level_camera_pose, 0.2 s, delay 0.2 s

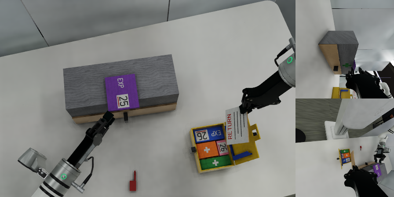R 218 688 220, -38 91 -19, -92 -39 -3, 3. L -98 771 220, 58 0 81, 0 -100 0, 26. Camera 900, 0 94 33, 100 0 0
R554672305462591481408461497003 L476693305558500581500400500026

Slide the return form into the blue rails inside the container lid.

R557673304471592473406468491000
